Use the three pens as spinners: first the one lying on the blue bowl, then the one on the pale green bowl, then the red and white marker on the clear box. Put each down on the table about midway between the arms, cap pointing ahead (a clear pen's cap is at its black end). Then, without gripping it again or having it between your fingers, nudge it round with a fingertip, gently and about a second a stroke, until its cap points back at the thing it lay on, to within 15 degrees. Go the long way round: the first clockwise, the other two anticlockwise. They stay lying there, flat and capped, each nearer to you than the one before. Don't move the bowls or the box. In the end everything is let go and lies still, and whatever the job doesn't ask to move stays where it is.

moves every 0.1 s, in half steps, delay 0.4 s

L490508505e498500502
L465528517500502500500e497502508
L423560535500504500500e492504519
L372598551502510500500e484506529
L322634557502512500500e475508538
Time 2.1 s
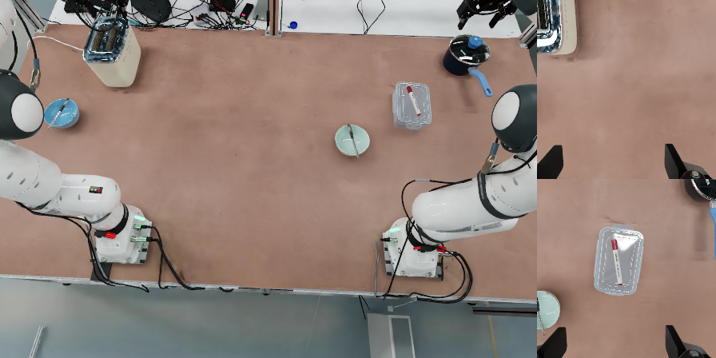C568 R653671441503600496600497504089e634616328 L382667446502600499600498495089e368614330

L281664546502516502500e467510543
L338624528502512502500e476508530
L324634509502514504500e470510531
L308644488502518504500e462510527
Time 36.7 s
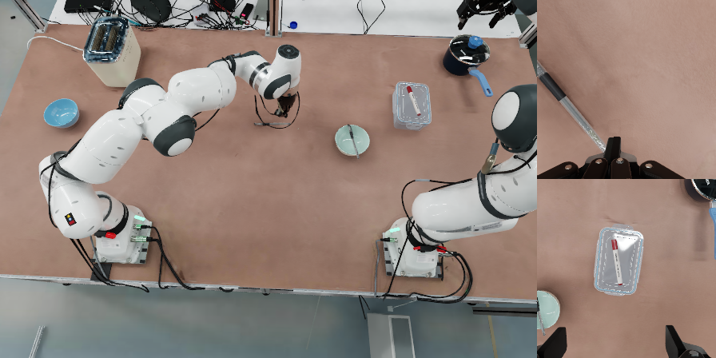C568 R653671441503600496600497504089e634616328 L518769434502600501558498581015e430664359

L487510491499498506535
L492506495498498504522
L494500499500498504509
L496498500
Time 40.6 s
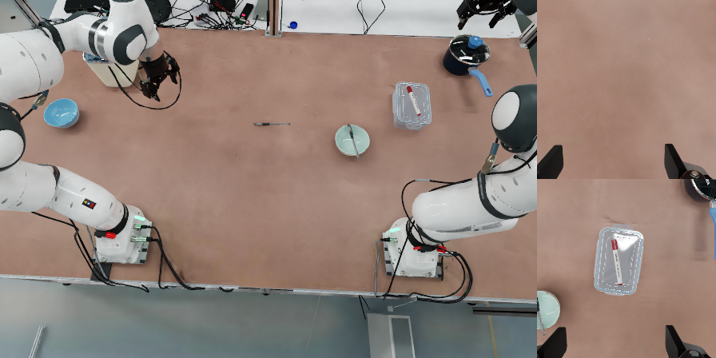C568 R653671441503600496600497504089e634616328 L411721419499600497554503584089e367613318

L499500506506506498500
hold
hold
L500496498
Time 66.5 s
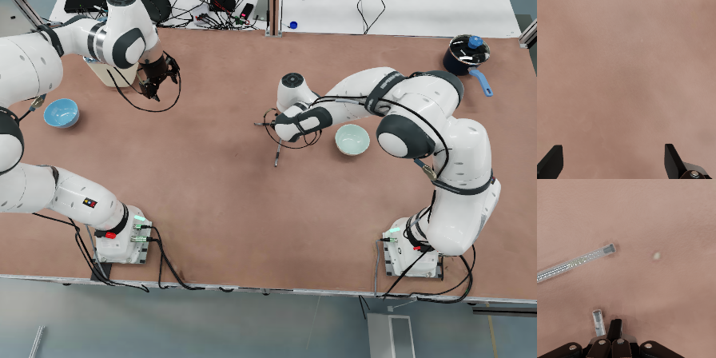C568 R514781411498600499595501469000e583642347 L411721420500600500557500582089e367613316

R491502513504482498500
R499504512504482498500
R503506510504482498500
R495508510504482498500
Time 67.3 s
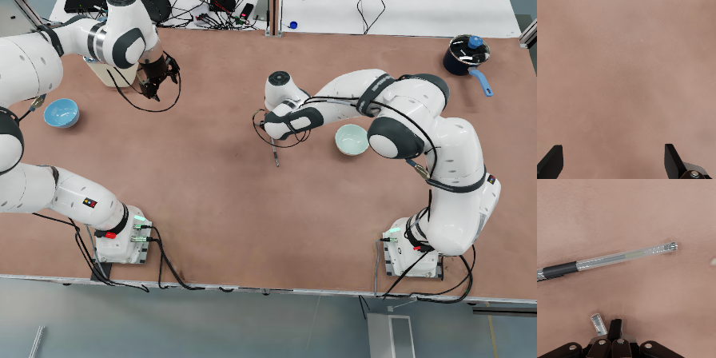C568 R507781412499600499599501485000e580646349 L411721420500600500557500582089e367613316

R435506495504482498500
R432504482504482498500
R431500472504482498500
R437500463504482496500
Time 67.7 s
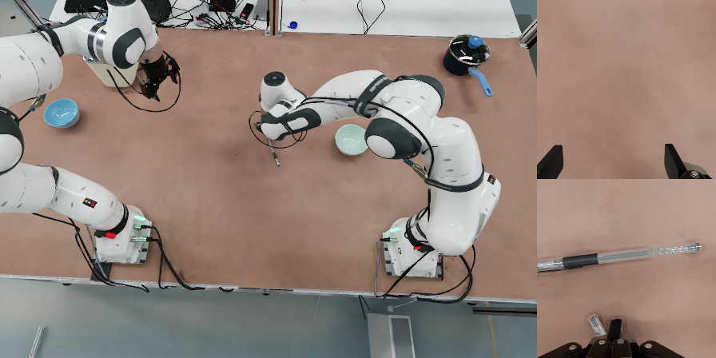C568 R501782411499600498600501494000e578648349 L411721420500600500557500582089e367613316

R447500460506482496500
R466502473506486498500
R476504482506486498500
R485504487506486498500
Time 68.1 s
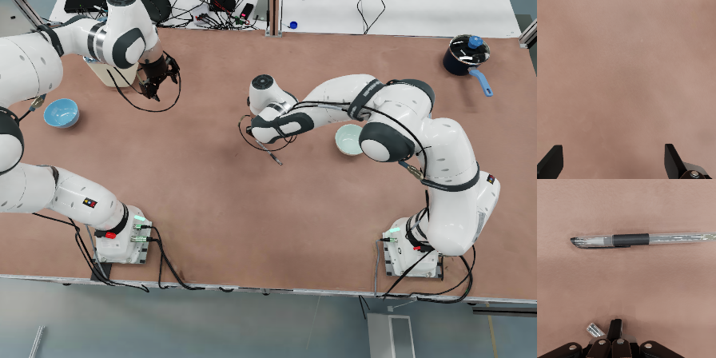C568 R491781405498600498600502502000e575651348 L411721420500600500557500582089e367613316

R499490510504506498500
R512476529504526498500
R515476533504574496500
R514480527504612496500
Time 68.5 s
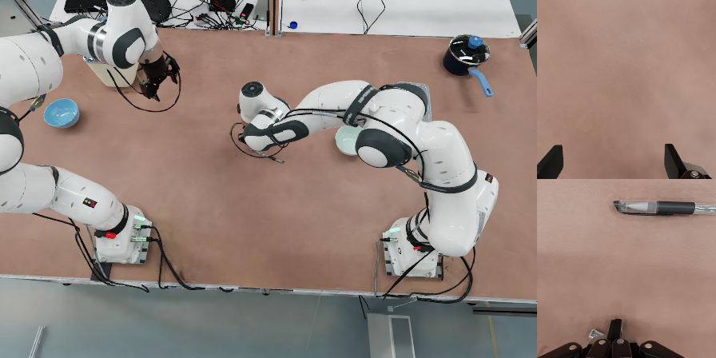C568 R486781399499600498600501510000e573652346 L411721420500600500557500582089e367613316

R509484511502638498500
R504488500502648498500
R502488496502606498500
R504490498504562498500
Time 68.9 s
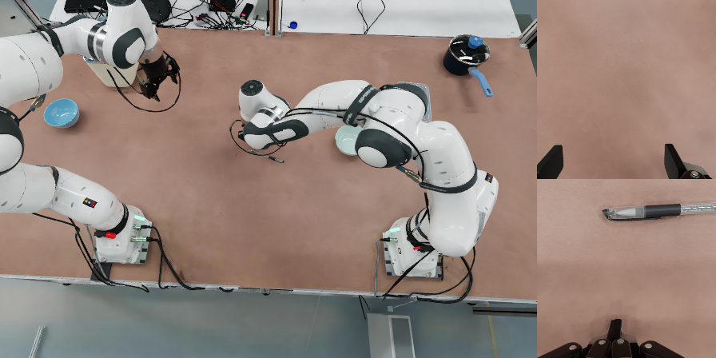C568 R487780403499600498599500483000e572652345 L411721420500600500557500582089e367613316

R508492501502530498500
R510492505502516498500
R512494505500512498500
R510494503500510498500
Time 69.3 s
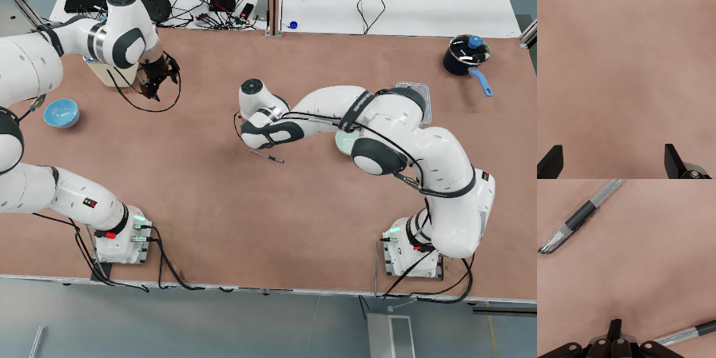C568 R486779402499600499574500432000e570652342 L411721420500600500557500582089e367613316

R508494501500508500500
R506492500
R504492498
R504494498
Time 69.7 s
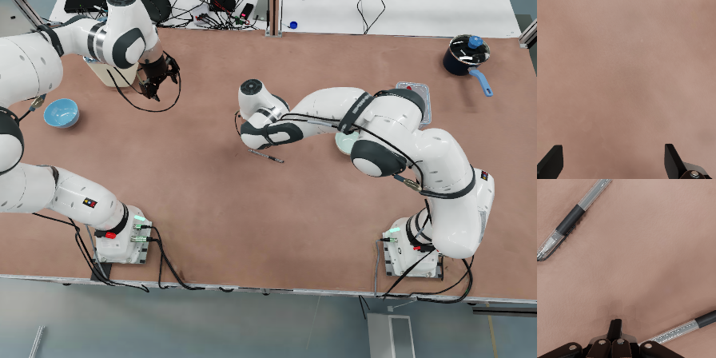C568 R487779403500600500570500428000e570652341 L411721420500600500557500582089e367613316

R506496496
R506498496
R506500496
R506500496
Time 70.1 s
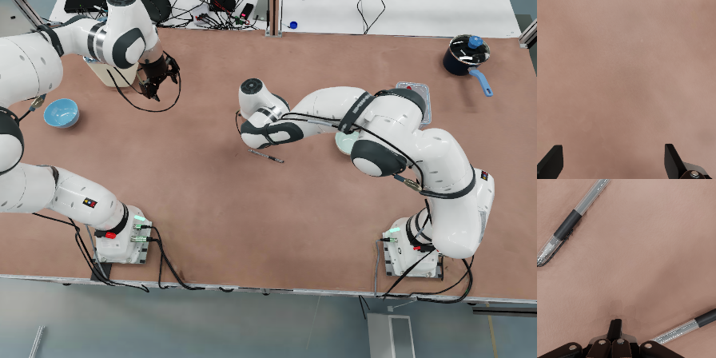C568 R487778403500600500568500427000e570652341 L411721420500600500557500582089e367613316

R506500496
R506500496
R504498496
R504498496
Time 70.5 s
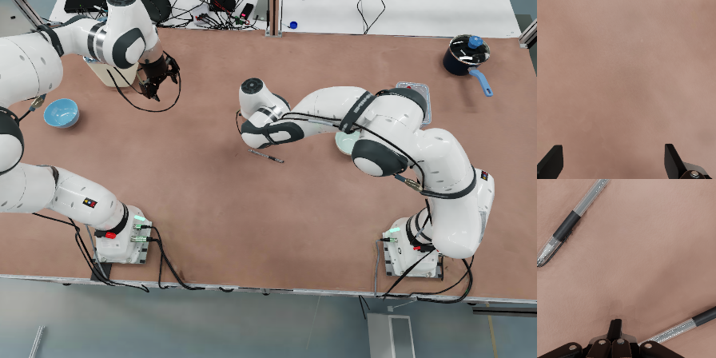C568 R487778403500600500568500427000e571651341 L411721420500600500557500582089e367613316

hold
hold
R494500500
R494502502
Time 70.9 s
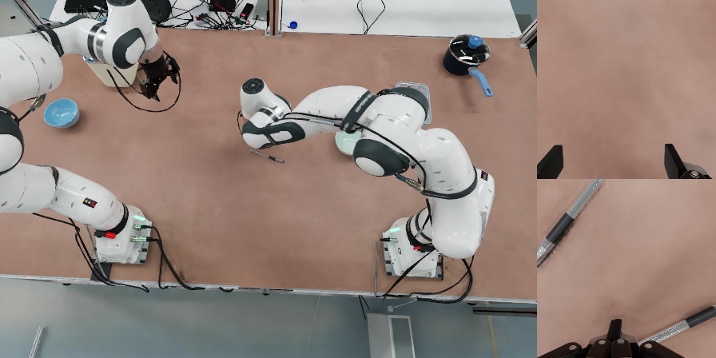C568 R489778402501600499568499427000e571650341 L411721420500600500557500582089e367613316

R492502503
R494502502
R496502500
R496502500
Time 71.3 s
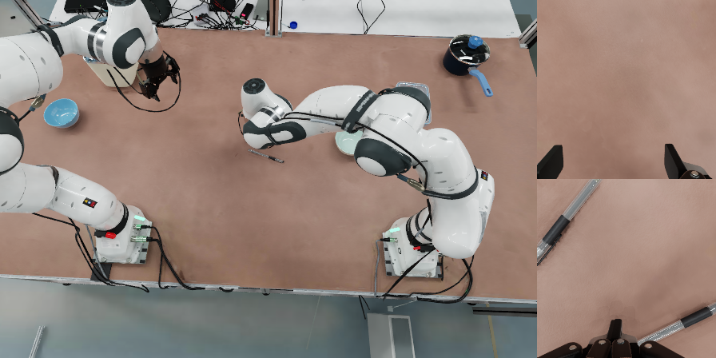C568 R489778402500600499568499427000e572649341 L411721420500600500557500582089e367613316

hold
hold
hold
hold
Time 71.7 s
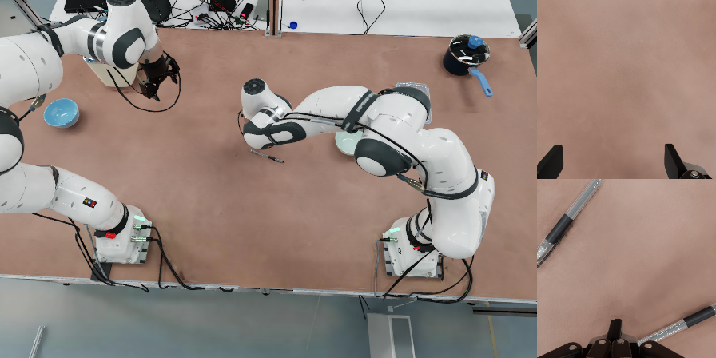C568 R489778402500600500568500427000e571649341 L411721420500600500557500582089e367613316

R501508494
R503514486
R504520480
R504524474
R495518468
R485510461
R478504452
R473500444
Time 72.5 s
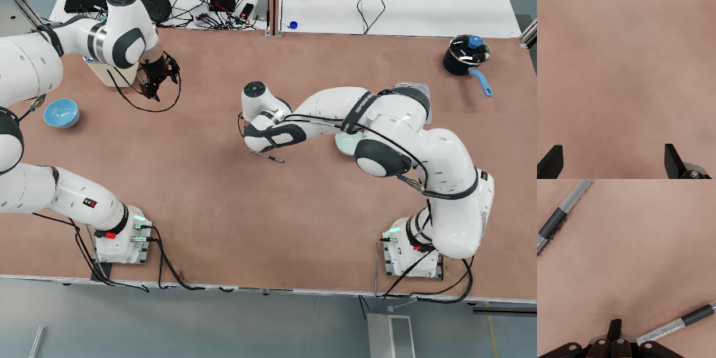C568 R489780399499600500569500427000e571649340 L411721420500600500557500582089e367613316

R479498446
R488498451
R497496464
R504496474
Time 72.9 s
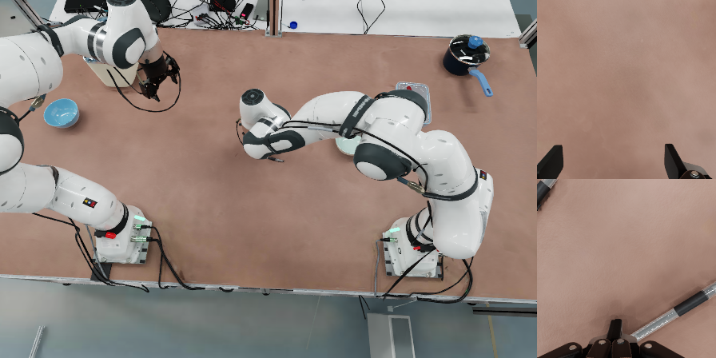C568 R486781393499600499570500428000e570649338 L411721420500600500557500582089e367613316

R505454490
R506412500
R508378499502504498540
R516360495500504496540
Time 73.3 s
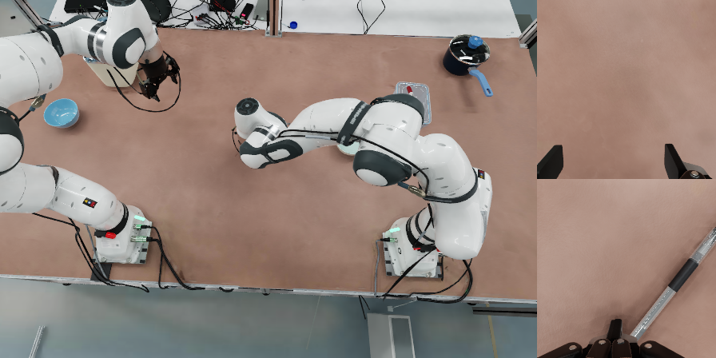C568 R484782386499600500570500428000e569648335 L411721420500600500557500582089e367613316

R522394494500504494540
R524438496501502494540
R524480498503502492540
R522504502503502492540
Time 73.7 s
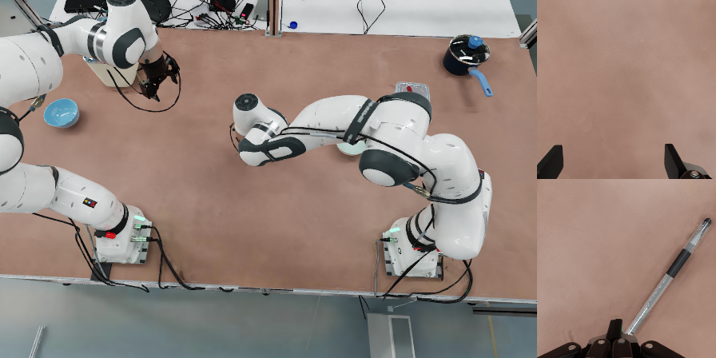C568 R481769386497600499569502428015e572644333 L411721420500600500557500582089e367613316

R518508504503502492536
R515504509503502492523
R509500507503502494511
R504498506
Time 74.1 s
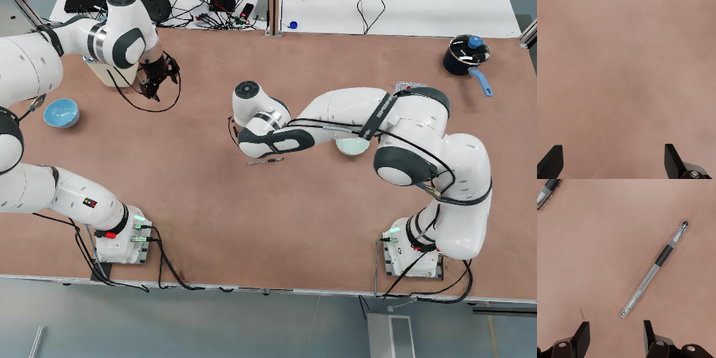C568 R483761384497600498569501428066e576639331 L411721420500600500557500582089e367613316

R500498504
R496498502
R496498502
R494496502
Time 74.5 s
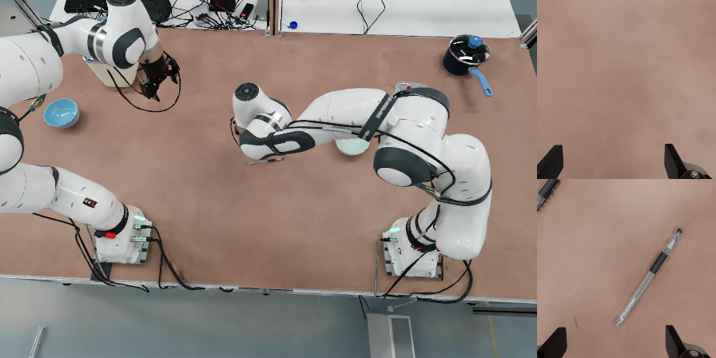C568 R485762385500600500569500427089e576639331 L411721420500600500557500582089e367613316

R494498502
R496498502
hold
hold
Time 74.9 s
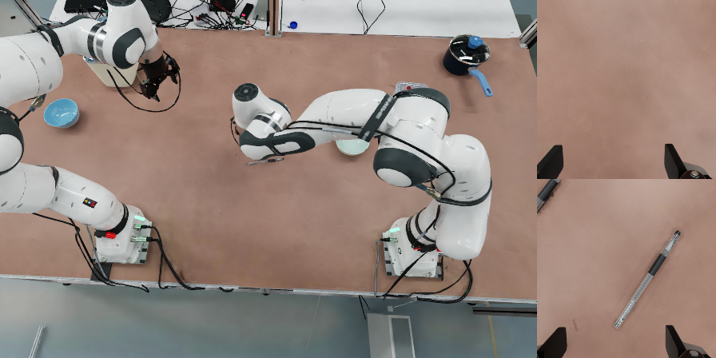C568 R485762385500600500569500427089e576639331 L411721420500600500557500582089e367613316

hold
hold
R502504504e500502502
R509502515e502500506
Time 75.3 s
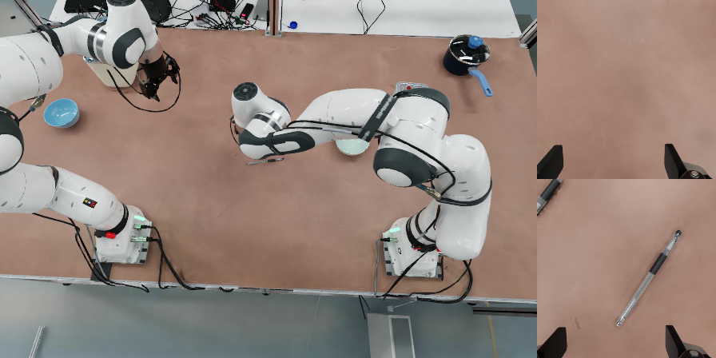C568 R485761385500600500569500427089e576639331 L411721420500600500557500582089e367613316

R521500530500496500500e509498513
R536496549500492500500e516494521
R554494568498486500500e524490528
R571490582496482502500e533486533
R588486595496478502500e543480539
R605480600496476502500e553474538
R621474600496472502500e563468537
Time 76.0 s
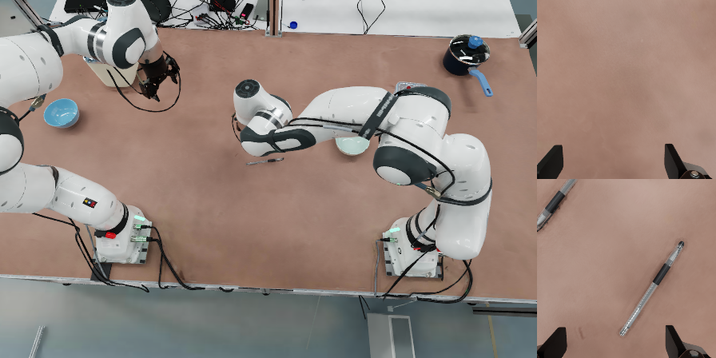C568 R488761391501600501569500428089e577639333 L411721420500600500557500582089e367613316

R637470597496470502500e573462534
R652468594494468502500e581458531
R664466589494466504500e587456527
R676466584496464504500e592454522
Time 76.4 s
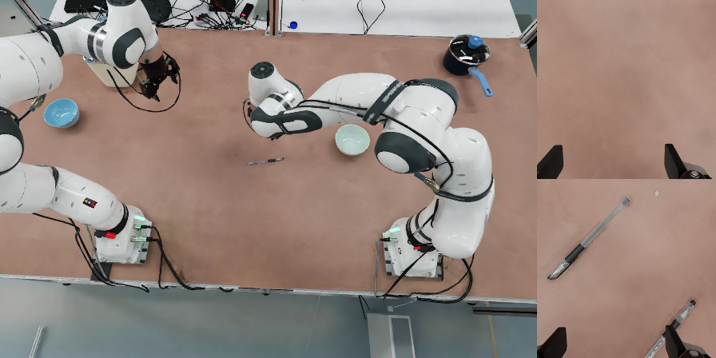C568 R501760409501600501576500435089e582638339 L411721420500600500557500582089e367613316

R685466577496464504500e596454516
R692468566496462504500e597454510
R697468558497462506500e598454502
R700468545499462506500e598456496
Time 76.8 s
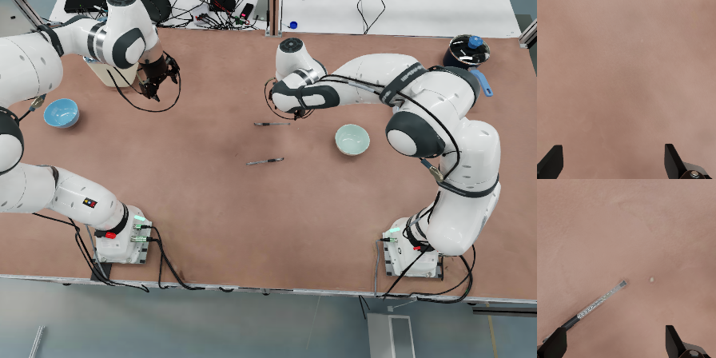C568 R524757429502600500584499446089e591635346 L411721420500600500557500582089e367613316

R704468535499460506500e597456488
R705468523500460506500e595458480
R702470511500460506500e590460474
R699470499500460504500e586460467
